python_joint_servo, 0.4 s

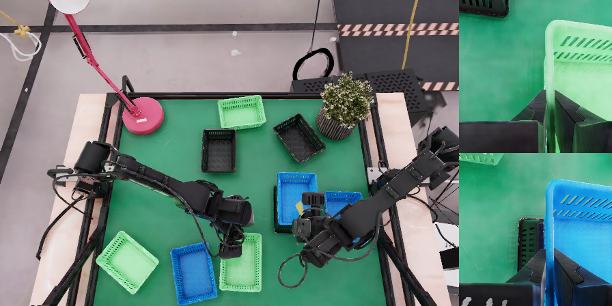R joints 38 89 60 -48 28 33, -123 -169 114, 25 45 -86, 96 -2 27, 3. L joints -15 118 81 -24 7 -19, -152 -12 73, -25 -46 -85, -96 2 27, 3. Camera -310 -11 1049, 40 4 -92, 2 -100 -3
right.servo_j([0.669, 1.547, 1.045, -0.844, 0.493, 0.573])
right.gripper.move(0.003)
left.servo_j([-0.254, 2.055, 1.420, -0.412, 0.122, -0.325])
left.gripper.move(0.003)

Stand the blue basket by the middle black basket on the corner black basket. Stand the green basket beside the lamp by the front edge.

right.servo_j([0.670, 1.545, 1.043, -0.844, 0.493, 0.573])
right.gripper.move(0.000)
left.servo_j([-0.269, 2.096, 1.431, -0.381, 0.107, -0.338])
left.gripper.move(0.001)
